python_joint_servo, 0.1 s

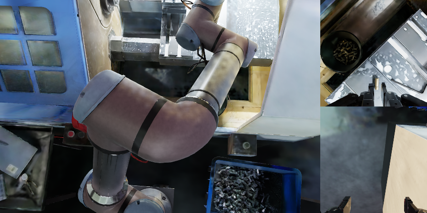R joints 46 -126 110 -95 -70 -41, 376 -438 735, 48 0 -88, -2 100 -1, 87. L joints 64 -60 94 -124 -90 21, 632 231 365, 0 0 -100, 71 70 0, 15. Camera 146 307 1351, 22 6 -97, 7 -100 -5
right.servo_j([0.800, -2.205, 1.928, -1.655, -1.230, -0.716])
right.gripper.move(0.087)
left.servo_j([1.125, -1.048, 1.640, -2.157, -1.563, 0.360])
left.gripper.move(0.015)

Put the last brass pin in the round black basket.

left.servo_j([1.125, -1.026, 1.653, -2.191, -1.563, 0.358])
